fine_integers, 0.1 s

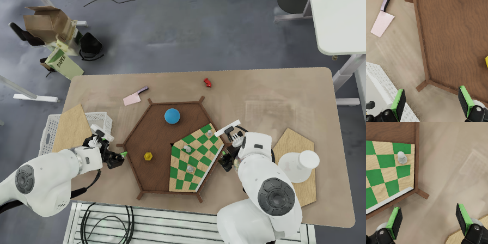R 482 -224 105, 50 20 -84, 58 -80 16, 82. L 467 222 94, 47 -19 -86, -56 -82 -13, 82. Camera 296 -200 853, 33 21 -92, 8 -98 -19
48249,-22416,10497,-28254,-9876,-8806,8200,46733,22178,9414,28516,-9372,8165,8179

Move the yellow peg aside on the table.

48249,-22416,10497,-28254,-9876,-8806,8200,46603,21769,9498,28645,-9300,7903,8179
